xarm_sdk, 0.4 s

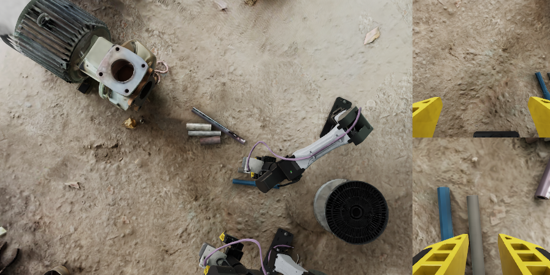R 240 32 82, 41 12 -91, 25 -97 -2, 32. L 272 352 311, 47 0 -88, -2 -100 -1, 94. Camera 422 111 1404, 4 -8 -100, -90 -43 0
right.set_servo_cartesian([240.4, 32.0, 81.9, -178.8, -25.1, 14.2])
right.set_gripper_position(289)
left.set_servo_cartesian([271.5, 352.0, 311.0, -179.2, -28.2, -1.8])
left.set_gripper_position(850)

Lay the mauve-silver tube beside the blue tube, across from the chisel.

right.set_servo_cartesian([362.6, -29.6, 79.0, -180.6, -17.2, 2.4])
right.set_gripper_position(285)
